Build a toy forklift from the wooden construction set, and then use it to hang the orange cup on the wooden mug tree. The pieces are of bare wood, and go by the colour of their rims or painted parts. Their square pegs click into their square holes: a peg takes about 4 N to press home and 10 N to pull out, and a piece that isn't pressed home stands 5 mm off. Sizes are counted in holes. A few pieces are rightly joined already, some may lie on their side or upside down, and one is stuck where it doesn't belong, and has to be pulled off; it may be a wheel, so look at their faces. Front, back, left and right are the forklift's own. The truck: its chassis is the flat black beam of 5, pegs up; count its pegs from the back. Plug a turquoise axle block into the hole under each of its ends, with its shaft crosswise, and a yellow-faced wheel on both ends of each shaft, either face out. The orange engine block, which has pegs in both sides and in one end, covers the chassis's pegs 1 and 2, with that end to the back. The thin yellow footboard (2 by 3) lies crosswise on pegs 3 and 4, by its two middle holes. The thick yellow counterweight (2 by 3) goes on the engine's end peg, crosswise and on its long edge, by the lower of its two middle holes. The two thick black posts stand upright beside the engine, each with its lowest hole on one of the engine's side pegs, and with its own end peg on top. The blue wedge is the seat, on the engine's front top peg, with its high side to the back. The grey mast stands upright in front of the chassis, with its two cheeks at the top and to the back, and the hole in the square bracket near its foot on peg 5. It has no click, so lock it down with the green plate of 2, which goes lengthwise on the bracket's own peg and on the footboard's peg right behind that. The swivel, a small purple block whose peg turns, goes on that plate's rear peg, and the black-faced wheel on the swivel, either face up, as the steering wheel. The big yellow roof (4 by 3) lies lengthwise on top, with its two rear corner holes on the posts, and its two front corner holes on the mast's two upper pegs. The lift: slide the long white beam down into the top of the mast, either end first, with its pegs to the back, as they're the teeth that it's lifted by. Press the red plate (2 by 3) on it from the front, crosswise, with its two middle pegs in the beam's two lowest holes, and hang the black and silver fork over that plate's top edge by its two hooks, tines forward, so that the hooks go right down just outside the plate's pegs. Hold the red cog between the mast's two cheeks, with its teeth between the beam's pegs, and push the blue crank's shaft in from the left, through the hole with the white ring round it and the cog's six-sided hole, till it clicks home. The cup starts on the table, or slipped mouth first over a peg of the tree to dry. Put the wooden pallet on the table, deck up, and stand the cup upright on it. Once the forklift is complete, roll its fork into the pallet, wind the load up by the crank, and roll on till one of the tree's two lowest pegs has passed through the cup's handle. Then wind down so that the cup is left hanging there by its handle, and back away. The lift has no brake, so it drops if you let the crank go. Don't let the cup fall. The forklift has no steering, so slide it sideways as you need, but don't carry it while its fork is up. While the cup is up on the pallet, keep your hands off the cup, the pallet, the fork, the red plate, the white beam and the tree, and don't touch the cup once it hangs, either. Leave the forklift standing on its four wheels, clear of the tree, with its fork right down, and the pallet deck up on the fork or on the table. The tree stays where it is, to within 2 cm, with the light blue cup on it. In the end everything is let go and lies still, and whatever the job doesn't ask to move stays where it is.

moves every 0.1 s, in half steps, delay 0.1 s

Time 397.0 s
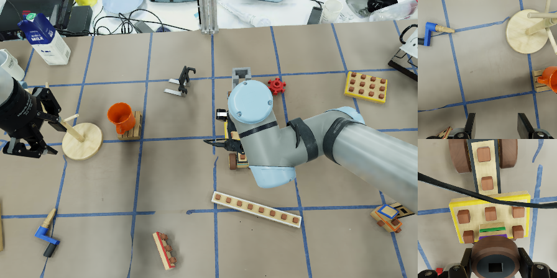C565 R516668341502592538400498509051 L414622306500600500516500599049

R502512498
R502510498
R502510496
R502510496
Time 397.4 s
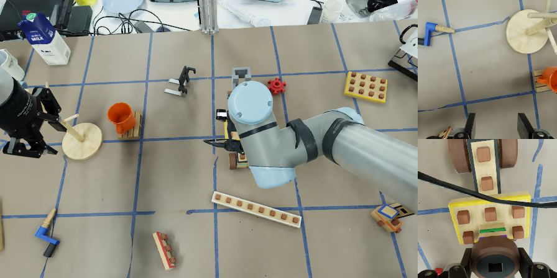C565 R516669342502592539400498509051 L414622306500600500516500599049

R502510496
R502510496
R502510496
R502510496
R502510496
R502510496498500498514
R502510496498500498512
R502510496498500498512
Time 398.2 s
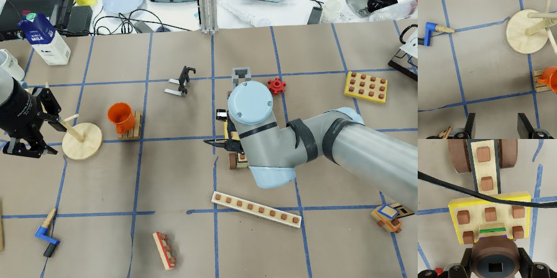C565 R516669342502592539400498509051 L414622306500600500516500599049

R502510496498500500512
R502510496498500500512
R502506498
R502506500
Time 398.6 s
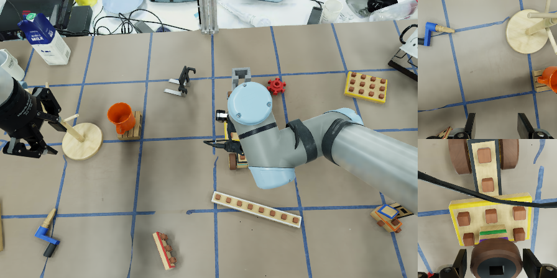C565 R516669341502592538400498509063 L414622306500600500516500599049

R502504500
hold
hold
hold
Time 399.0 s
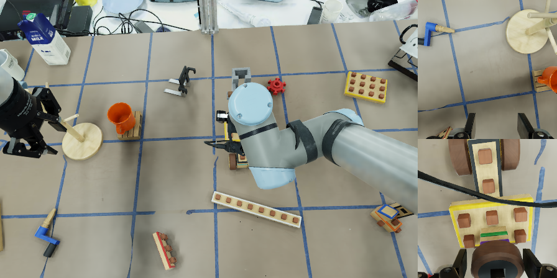C565 R516670341502592538400498509063 L414622306500600500516500599049

hold
R498466490
R496434480
R496434480
R496442484
R498464490
R498478496
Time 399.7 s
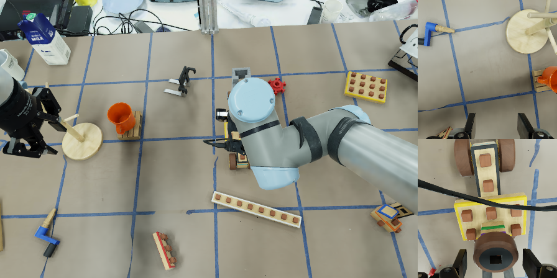C565 R516664339502593538400498509063 L414622306500600500516500599049

R498488498
R498492500
R498494500
R500496500
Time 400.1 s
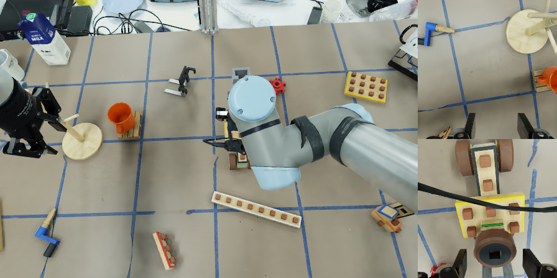C565 R516662339502593538400498509063 L414622306500600500516500599049

hold
hold
hold
hold
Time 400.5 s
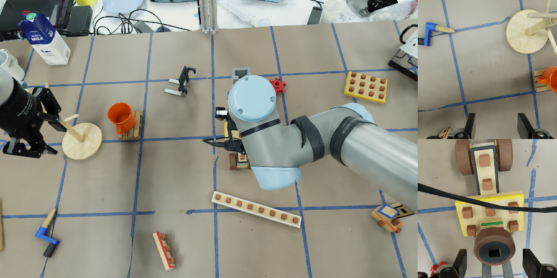C565 R516662339502592538400498509063 L414622306500600500516500599049

hold
R504500498500498500500
R514492488498490496500
R530480474494480492500
R548466456490468486500
R563454437486456480500
R577446419482448478500
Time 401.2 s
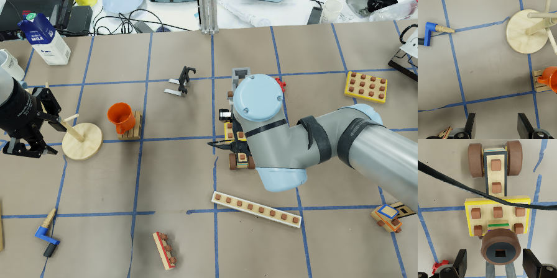C565 R519659336502593537400501502063 L414622306500600500516500599049

R585444403478440476500
R587444393476436476500
R585446385476434478500
R579452385478434480500
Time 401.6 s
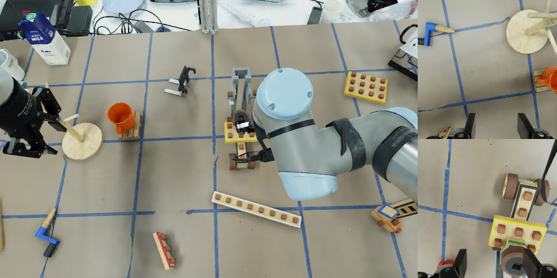C565 R529653325504596529403510478063 L414622306500600500516500599049

R569460393480440484500
R557468407482450488500
R541478428486462492500
R528486452490476496500
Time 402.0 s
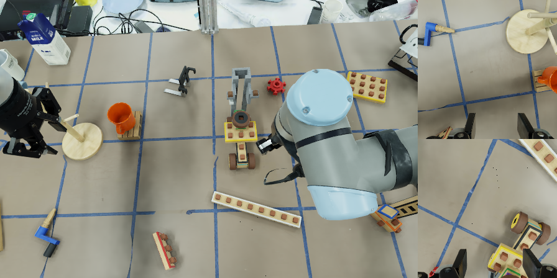C565 R537647313504597522413514454063 L414622306500600500516500599049

R516492472494486498500
R508496484496492498500
R504500492
R502500496
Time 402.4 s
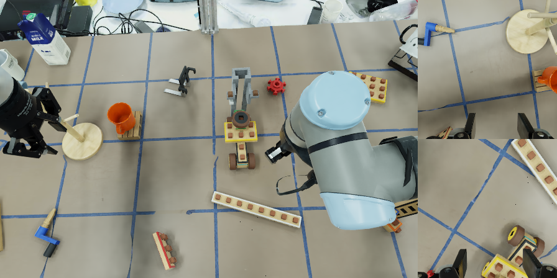C565 R540646308504598519417514447063 L414622306500600500516500599049

hold
hold
hold
hold
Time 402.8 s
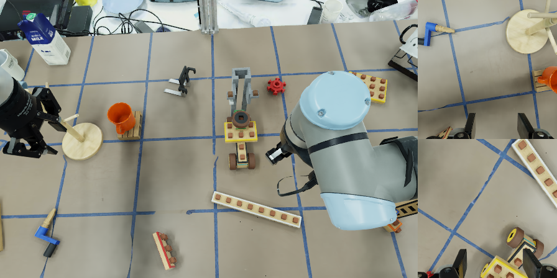C565 R540646308504598519417514446063 L414622306500600500516500599049

R502506498500498500500
R508520486498490500500
R518544470494480498500
R527572448490468496500
R537598426484456494500
R545618406482446494500
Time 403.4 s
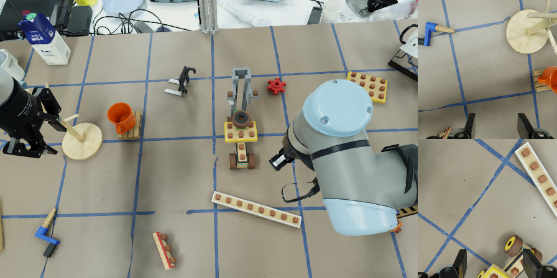C565 R542650305504599517422513439063 L414622306500600500516500599049

R547632390478438496500
R547638376478432498500
R543636370478432500500
R539628370480434500500
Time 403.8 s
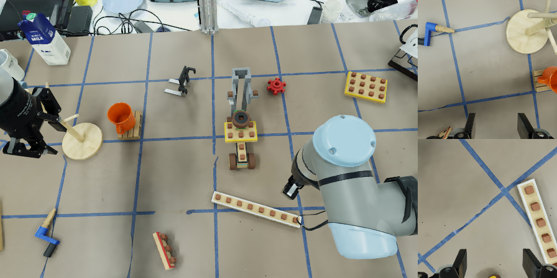C565 R548665292503600509439509421063 L414622306500600500516500599049

R531614378482440502500
R525594394486450502500
R517570418488462504500
R509546446492476502500
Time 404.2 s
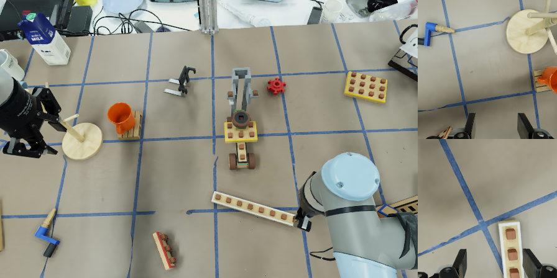C565 R552679278501600502461502408063 L414622306500600500516500599049

R504526468496486502500
R502514484498492502500
R500508492
R500504496
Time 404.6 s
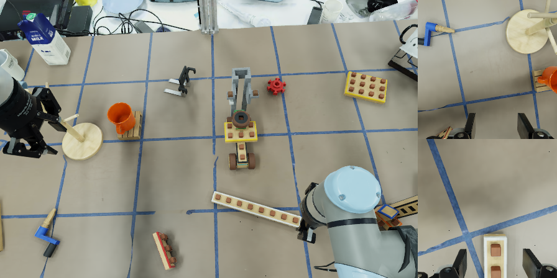C565 R553683273500600499469499405063 L414622306500600500516500599049

hold
hold
hold
hold
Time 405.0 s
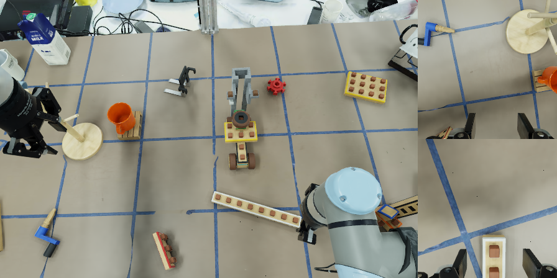C565 R553684272500600499470499405063 L414622306500600500516500599049

hold
R500508500500500500486
R500516500500500500486
R498522500500500500486
R498528498
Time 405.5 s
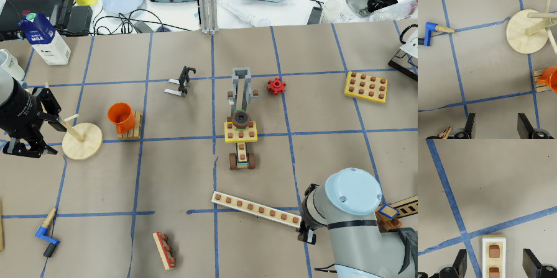C565 R553685273500600499470499405060 L414622306500600500516500599049

R498528498500500500493
R498528498
R498522498
R500520498
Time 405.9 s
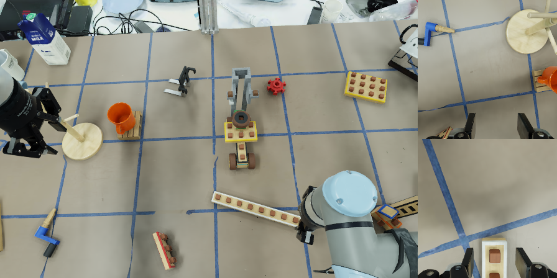C565 R553688272500600500470500405049 L414622306500600500516500599049

R500518498
R500518498
R500518500
R500516500
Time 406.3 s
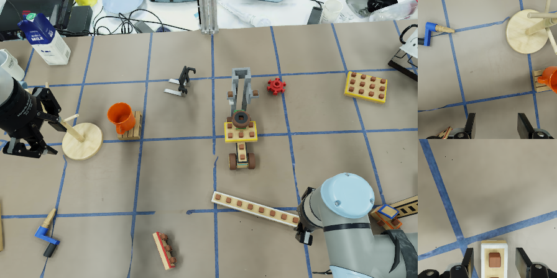C565 R553690272500600500470500405049 L414622306500600500516500599049

R500516500
R500514500
R500512500
R500512500
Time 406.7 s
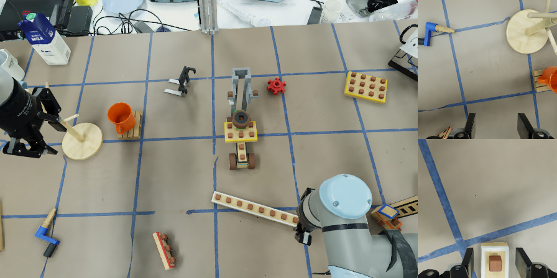C565 R553692272500600500470500405049 L414622306500600500516500599049

R500510500
R500510498
R500510498
R500510498
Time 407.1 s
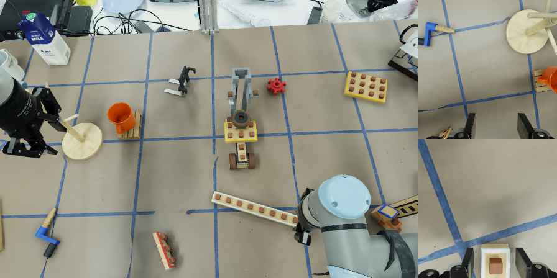C565 R552693272500600500470500405049 L414622306500600500516500599049

R500510500
R500510500
R500510500
R500508500
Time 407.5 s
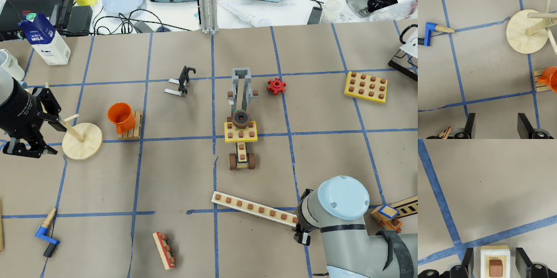C565 R552694272500600500470500405049 L414622306500600500516500599049

R500508500
R500508500
R500506498
R500504498
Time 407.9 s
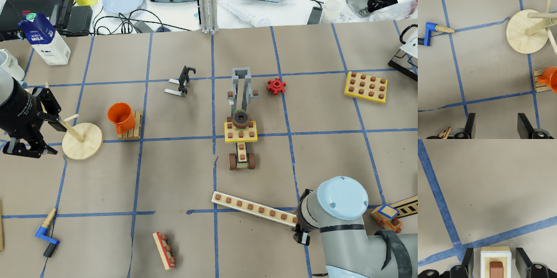C565 R552695272500600500470500405049 L414622306500600500516500599049

hold
hold
hold
R500502500500500500460
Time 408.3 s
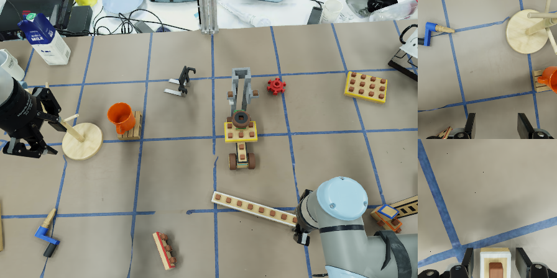C565 R552695272500600500470500405049 L414622306500600500516500599049

R500502500500500500460
R500500500500500500460
hold
R500500500500500500460
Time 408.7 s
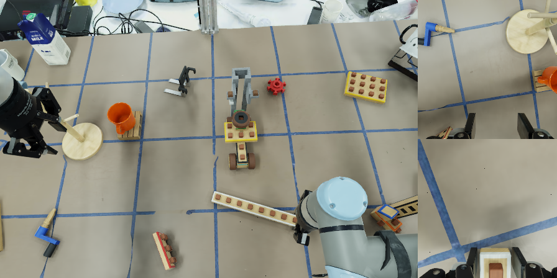C565 R552695272500600500470499405037 L414622306500600500516500599049

R500494498500500500469
R500494500500500500469
R500494500500500500469
R500496500
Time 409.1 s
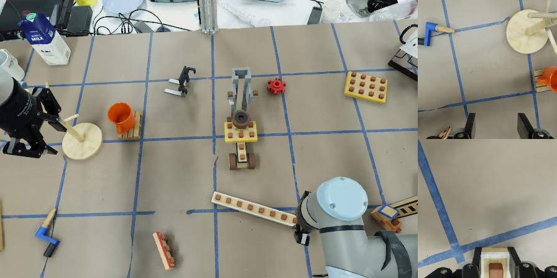C565 R552695272500600499470499405032 L414622306500600500516500599049

hold
hold
hold
R500462502
R500428502
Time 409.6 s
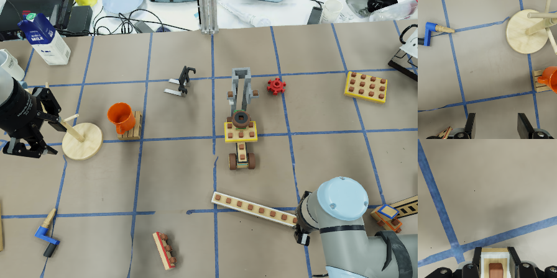C565 R552695272500600499470499405032 L414622306500600500516500599049

R500430502
R500444500
R500466500
R500484500
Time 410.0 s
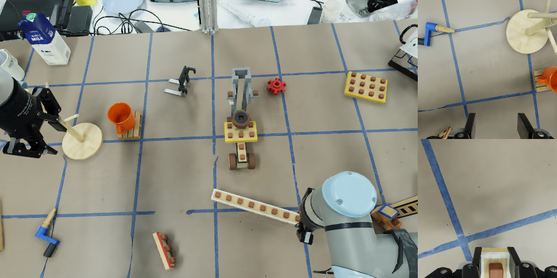C565 R553687272500600499470499405032 L414622306500600500516500599049

R500492500
hold
hold
hold
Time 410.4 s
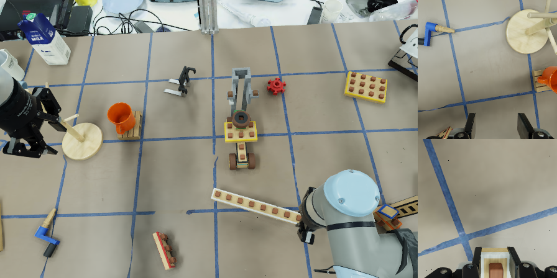C565 R553686272500600499470499405032 L414622306500600500516500599049

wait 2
R500498510504498500490
R496484536510488498490
R491460578522476498490
R483430626536460494490
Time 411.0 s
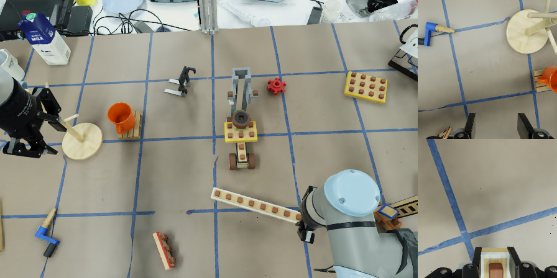C565 R552685274500600501471501404032 L414622306500600500516500599049

R474394674552444489490
R460356712566430485490
R464378674554442487490
R452348693562436481490
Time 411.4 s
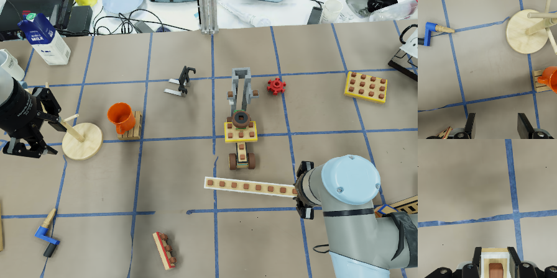C565 R550674292501598520492520402032 L414622306500600500516500599049

R438316705570430475490
R448346665558444479490
R432310679568438473490
R420278681576434467490
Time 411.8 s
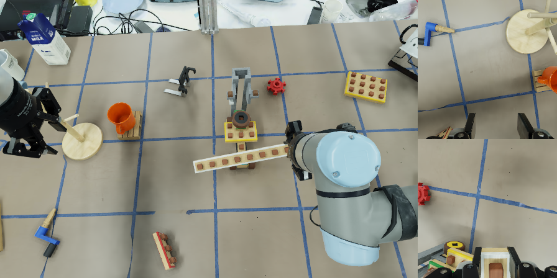C565 R543655315499589545519544413032 L414622306500600500516500599049

R433316643562448471490
R419284645572446465490
R411262635578446461490
R427306603562458469490
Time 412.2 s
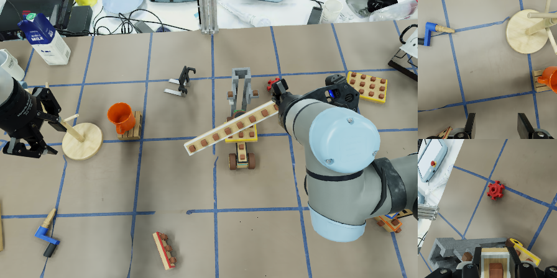C565 R535631335496573568545562436032 L414622306500600500516500599049

R421286595568458465490
R419280583568462463490
R417272571572466461490
R423280557570470463490
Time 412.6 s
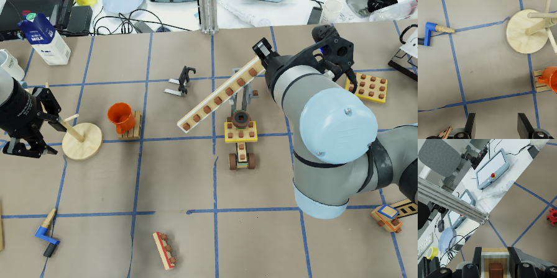C565 R525604347490552585564569465032 L414622306500600500516500599049

R434310541560476469490
R450358527546484478490
R468408514530490486490
R482448508516494492490
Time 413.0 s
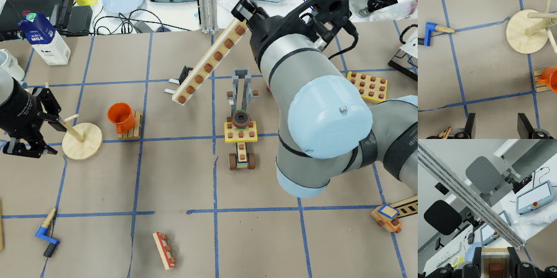C565 R517581353486530594575565490032 L414622306500600500516500599049

R490474504508498494490
R496488502
R498494502
hold
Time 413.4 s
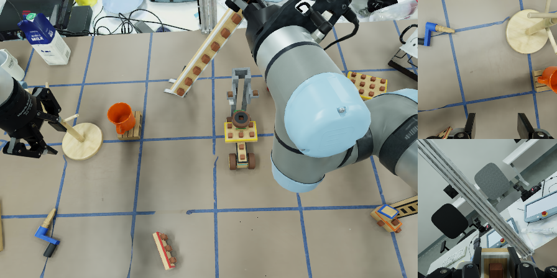C565 R515576354485525596577563495032 L414622306500600500516500599049

hold
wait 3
R500502502502500498490
R500498506506498490490
R498492512514498476490
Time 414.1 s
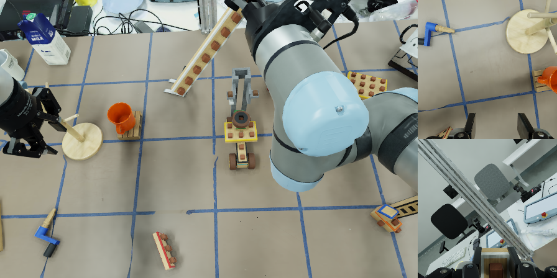C565 R515576354486525596578562495032 L414622306500600500516500599049

R498486518522498462490
R498480522527498448490
R498478526533500436490
R500478526535502428490
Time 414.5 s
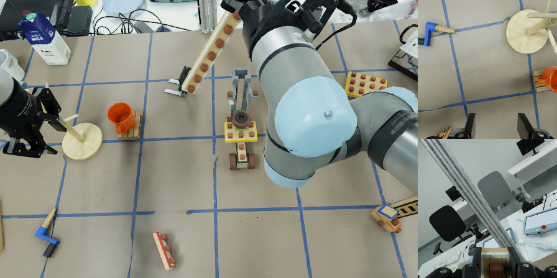C565 R515575356488520597586551500032 L414622306500600500516500599049

R500480524535506426490
R500482520533508426490
R500486514529510432490
R502490510523510442490
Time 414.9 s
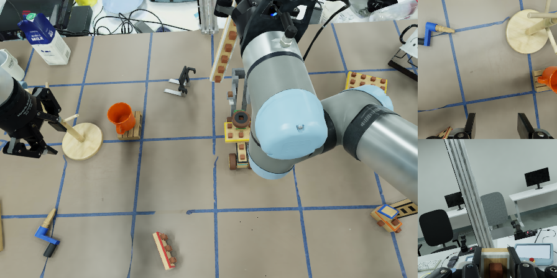C565 R515572359494508599597522504032 L414622306500600500516500599049

R502494506518508458490
R502496504512506472490
R500498502508502484490
R500498500504502492490
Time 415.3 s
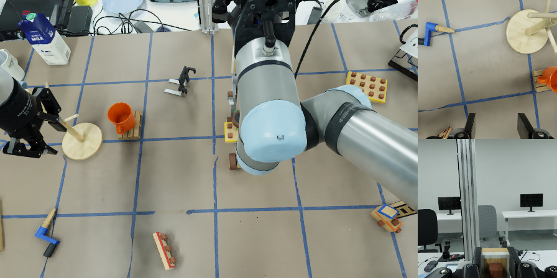C565 R515571360498501600600502502032 L414622306500600500516500599049

hold
hold
hold
hold
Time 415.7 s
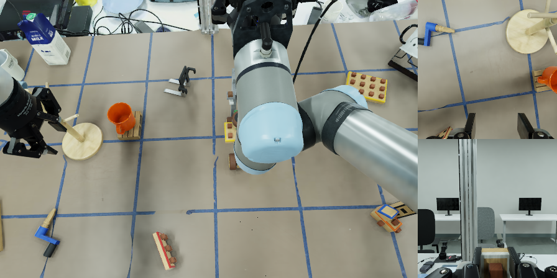C565 R515571360499499600600499501032 L414622306500600500516500599049

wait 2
R502508502
R504516504498500502490
R504522504496500502490
R504524504
R504522504
R502518502
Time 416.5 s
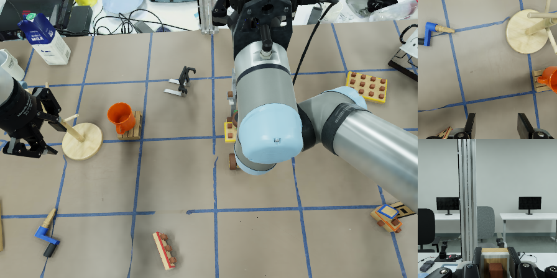C565 R515573360499500600600500501032 L414622306500600500516500599049

R502516502
R502514502
R502512500
R502512500
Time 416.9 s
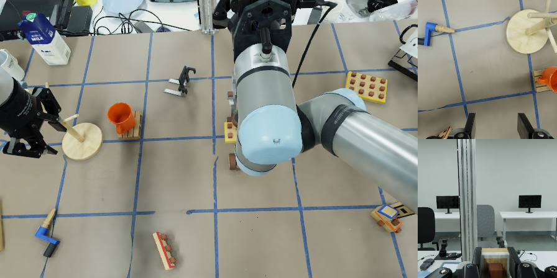C565 R515575360499501600600500501032 L414622306500600500516500599049

R502512500
R500514500
R500516502
R500524502
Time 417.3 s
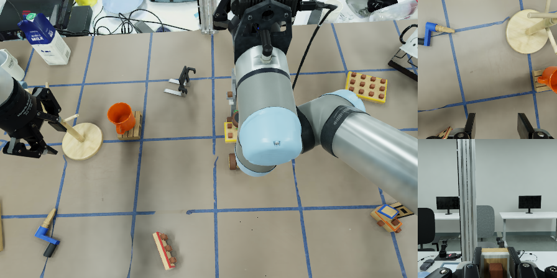C565 R515575360499500600600500501032 L414622306500600500516500599049

R500528502
R500528500
R500532500
R502534500
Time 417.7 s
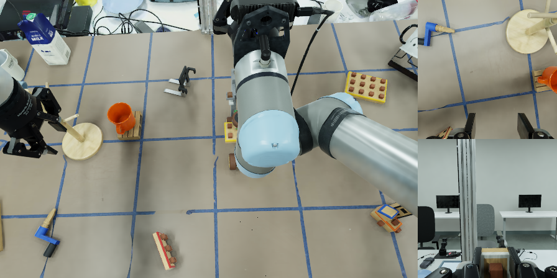C565 R515578360499501600600500501032 L414622306500600500516500599049

R502536500
R502536500
R502536500
R500536500
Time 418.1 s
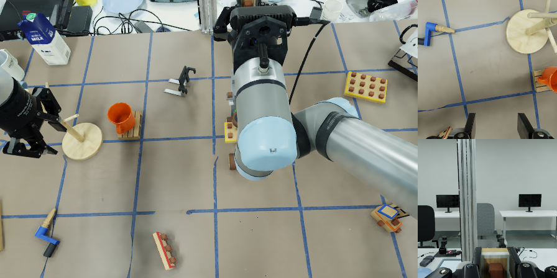C565 R515582360499501600600500501032 L414622306500600500516500599049

R500534500
R500534500
R500536500
R502536500
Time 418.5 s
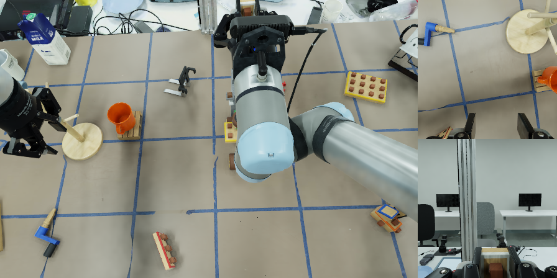C565 R515586360499501600600500501032 L414622306500600500516500599049

R502536500
R502536500
R502536500
R500536500
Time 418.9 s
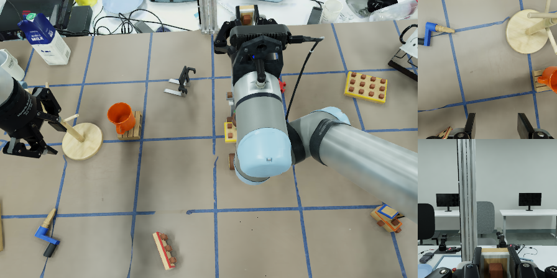C565 R515590360499501600600500501032 L414622306500600500516500599049

R500534500
R500536500
R500536500
R502536500
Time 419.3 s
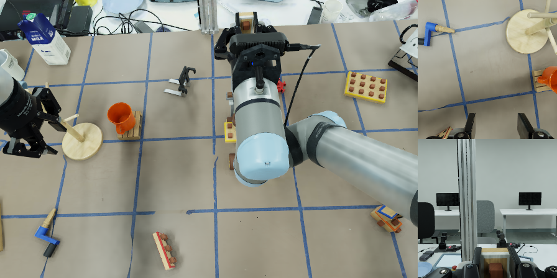C565 R515594360499501600600500501032 L414622306500600500516500599049

R502536500
R502536500
R502536500
R500536500
